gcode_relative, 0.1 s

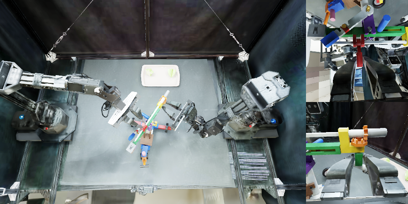R 33 -75 176, 56 82 6, 82 -57 9, 16. L -86 21 252, -36 -62 -70, 83 -56 7, 12. Camera -319 -5 974, 41 -2 -91, -2 -100 2

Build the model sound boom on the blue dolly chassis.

T1 G91 G1 X0.0 Y0.0 Z0.0 A0.0 B0.0 C0.0 S0.0
T2 G91 G1 X0.0 Y0.0 Z0.0 A0.0 B0.0 C0.0 S0.0
